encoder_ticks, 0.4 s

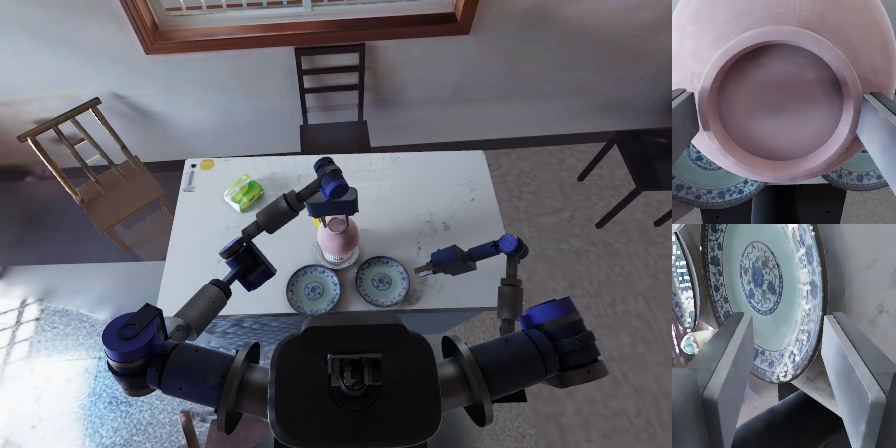R joints 100 -79 -63 -90 59 108 4, 382 -264 81, -1 76 -65, -1 -65 -76, 28. L joints 23 100 -47 -63 -43 112 -67, 509 24 222, 0 -8 -100, 1 -100 8, 66. Camera -159 18 1399, 49 0 -87, -3 -100 -2
3183,1144,1331,1024,2718,3273,2094,28,2314,3188,1516,1330,1554,3317,1281,66

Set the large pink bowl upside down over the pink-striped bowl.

3183,1144,1331,1024,2718,3273,2094,26,2308,3203,1577,1392,1549,3289,1288,60
